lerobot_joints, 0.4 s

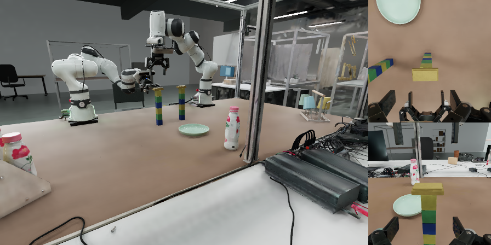R joints -6 -78 102 -152 14 159 88, 263 -107 210, 95 2 -30, 2 -100 0, 88. L joints 88 -45 -127 -62 -38 89 -46, 326 -109 321, -8 -1 -100, 0 -100 1, 88. Camera 1441 -610 386, -81 51 -29, 53 85 0
{"right_j1.pos": -5.7, "right_j2.pos": -78.2, "right_j3.pos": 101.6, "right_j4.pos": -152.1, "right_j5.pos": 14.1, "right_j6.pos": 158.8, "right_j7.pos": 87.5, "right_grip.pos": 100, "left_j1.pos": 88.4, "left_j2.pos": -45.1, "left_j3.pos": -127.4, "left_j4.pos": -61.6, "left_j5.pos": -37.6, "left_j6.pos": 88.7, "left_j7.pos": -45.9, "left_grip.pos": 100}

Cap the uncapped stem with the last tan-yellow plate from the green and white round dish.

{"right_j1.pos": -3.5, "right_j2.pos": -78.7, "right_j3.pos": 101.0, "right_j4.pos": -152.2, "right_j5.pos": 13.9, "right_j6.pos": 156.1, "right_j7.pos": 88.2, "right_grip.pos": 100, "left_j1.pos": 88.6, "left_j2.pos": -45.1, "left_j3.pos": -127.4, "left_j4.pos": -61.4, "left_j5.pos": -37.7, "left_j6.pos": 88.5, "left_j7.pos": -45.9, "left_grip.pos": 100}
